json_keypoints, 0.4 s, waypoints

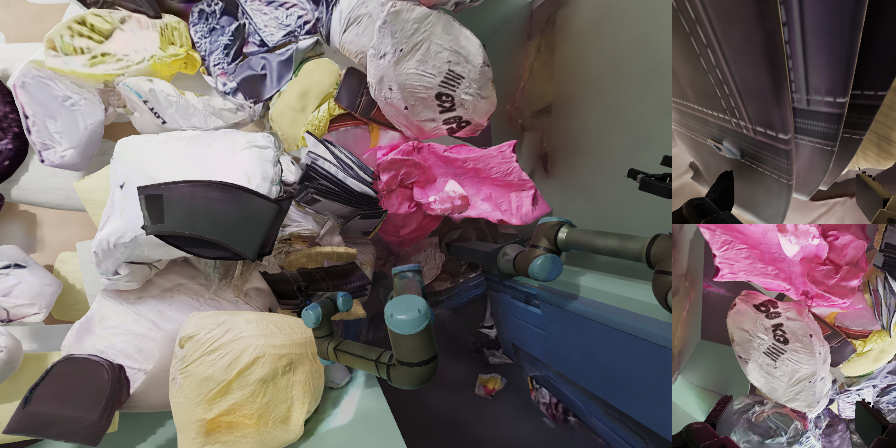R 369 -215 846, 47 -1 -88, 2 100 0, 88. L 184 733 119, 5 67 -74, -94 28 19, 87. Camera 532 554 1496, -7 -8 -99, -34 -94 10
{"right": {"points": [312.6, -213.8, 951.8, 368.3, -269.0, 846.3, 370.6, -161.5, 846.0]}, "left": {"points": [178.2, 652.1, 207.2, 133.4, 747.9, 129.1, 234.4, 718.0, 108.3]}}

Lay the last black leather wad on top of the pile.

{"left": {"points": [176.4, 662.3, 195.0, 135.9, 753.7, 109.5, 238.5, 723.8, 96.6]}}
